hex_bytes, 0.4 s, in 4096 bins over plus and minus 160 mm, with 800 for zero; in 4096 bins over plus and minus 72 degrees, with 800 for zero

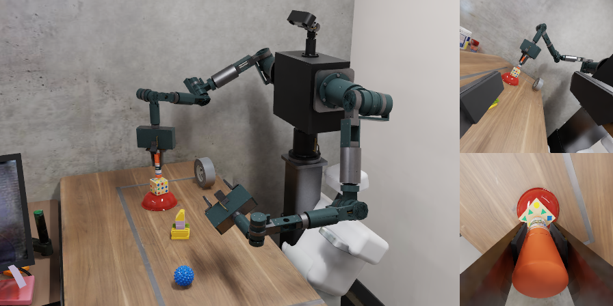R -302 729 1874, 0 100 0, -98 0 17, 25. L -45 678 1478, -43 -14 89, 77 -57 29, 80. Camera 914, 0 34 94, 100 0 0

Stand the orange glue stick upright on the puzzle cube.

83D7EA893800800800E04800800800800800800029
